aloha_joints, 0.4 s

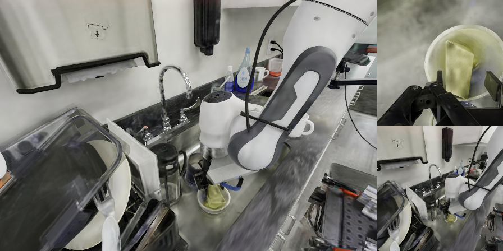R joints 11 28 5 -130 -8 157 56, 505 155 -67, -1 0 -100, 56 83 0, 57. Camera 313 523 453, 52 -67 -53, -80 -60 -4
[0.201, 0.493, 0.083, -2.265, -0.138, 2.747, 0.981, 0.65]

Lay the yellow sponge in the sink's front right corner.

[0.219, 0.575, 0.060, -2.236, -0.142, 2.805, 0.994, 0.66]
